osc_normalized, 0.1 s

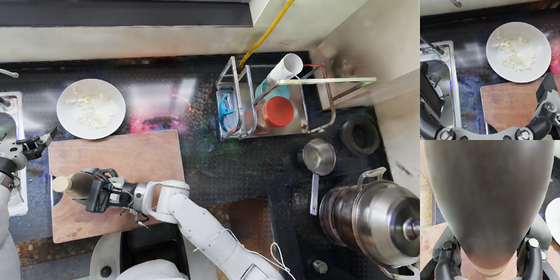R 305 146 162, 33 93 -15, 94 -34 -3, 69. L 457 237 221, 82 -13 -56, -15 -99 1, 121. Camera 279 -41 847, 14 -24 -96, -16 -96 22

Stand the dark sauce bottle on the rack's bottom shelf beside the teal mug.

[0.002, -0.095, 0.008, -0.001, 0.007, -0.048, 0.54, 0.000, 0.000, 0.000, 0.000, 0.000, 0.000, -1.00]
